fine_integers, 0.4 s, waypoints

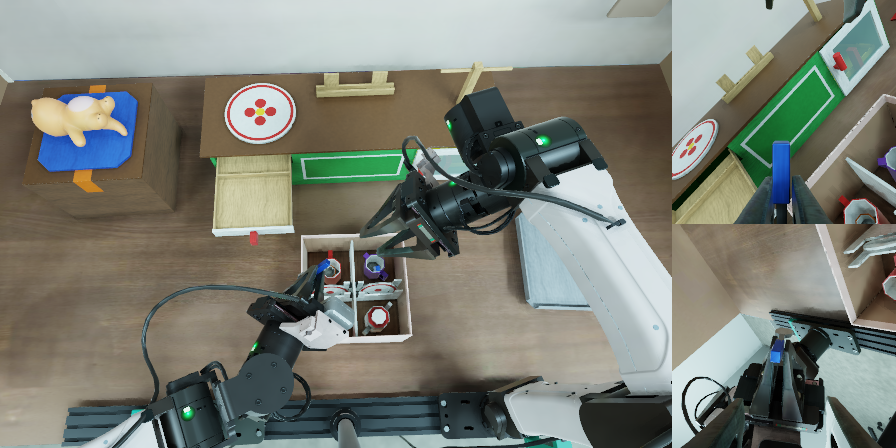R 236 -36 280, -17 77 -61, -45 -61 -65, 35. L 201 53 228, 88 -42 -23, -47 -69 -55, 7. Camera 68 28 791, 35 -1 -94, -3 -100 0
23609,-3591,27983,-22206,4428,4543,3505,20113,5325,22846,-20717,11969,-18814,736

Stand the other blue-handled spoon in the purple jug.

22623,-2548,26787,-22094,4414,5122,3566,20240,3917,22782,-19490,12859,-19086,318
